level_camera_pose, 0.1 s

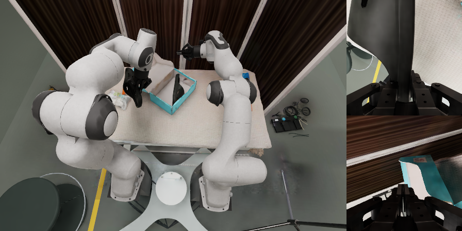R 63 916 978, -92 32 24, 23 92 -33, 2. L -176 831 590, -25 92 -30, 90 33 29, 11. Camera 1106, 2 88 47, 100 -2 0
R516729495408532524523592467002 L456708397475592470590533529011

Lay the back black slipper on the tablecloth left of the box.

R516729495408532524523592467000 L449709392471589465583542537000
